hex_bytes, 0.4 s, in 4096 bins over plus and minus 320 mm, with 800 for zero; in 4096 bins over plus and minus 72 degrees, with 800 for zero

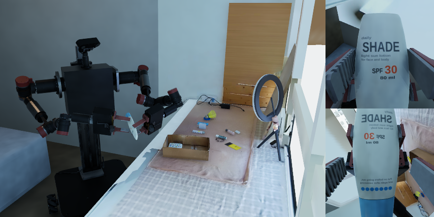R -170 542 1254, 99 15 -1, -14 91 39, 70. L -128 556 1229, -72 19 -66, 11 -91 -39, 52. Base. Head 28 46. Camera 843, 0 34 94, 100 0 0

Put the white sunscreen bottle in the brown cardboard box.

8037FF82E800800800000800800800800800800D2C800800800800800
